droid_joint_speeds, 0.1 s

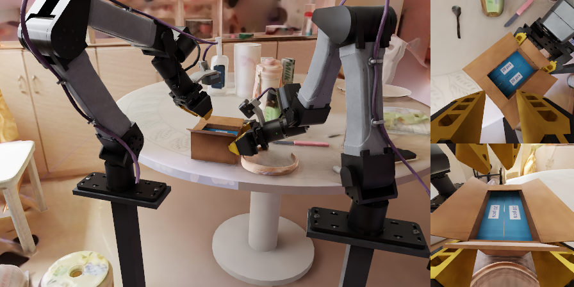R joints 32 109 38 30 -55 -33, 244 51 56, -6 93 -37, 100 5 -3, 73. L joints -16 62 42 -41 16 18, 234 144 130, 37 -40 -84, -64 -77 9, 43. Camera -597 -137 430, 88 26 -41, 28 -96 0

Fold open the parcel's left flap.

[0.00, 0.00, 0.01, 0.00, 0.00, 0.00, 0.64, -0.41, 0.33, 0.30, -0.32, -0.68, -0.84, 0.36]
